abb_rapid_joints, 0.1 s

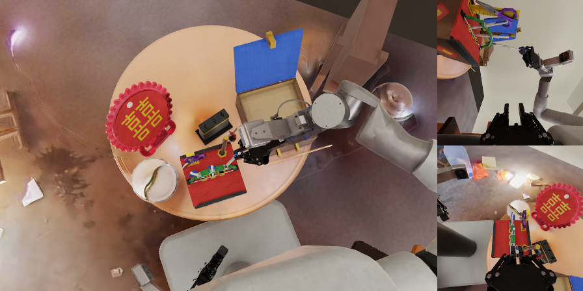R joints 8 54 -33 -113 11 22 54, 306 -84 286, 6 71 -70, 100 -7 1, 6. L joints 30 50 59 -101 -101 -11 -47, 115 26 255, 58 -82 -1, 8 5 100, 20. Camera 141 28 1176, 22 -8 -97, -35 -94 0
T_ROB_R: MoveAbsJ [7.6,53.7,-33.3,-112.8,11.2,22.3,53.9], vmax, fine, tool0;
T_ROB_R: g_MoveTo 5.6;
T_ROB_L: MoveAbsJ [30.0,50.2,58.8,-101.3,-100.7,-11.0,-46.6], vmax, fine, tool0;
T_ROB_L: g_MoveTo 19.7;

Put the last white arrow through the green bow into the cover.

T_ROB_R: MoveAbsJ [7.4,52.8,-34.2,-111.5,10.4,21.2,53.5], vmax, fine, tool0;
T_ROB_R: g_MoveTo 1.3;
T_ROB_L: g_MoveTo 19.9;
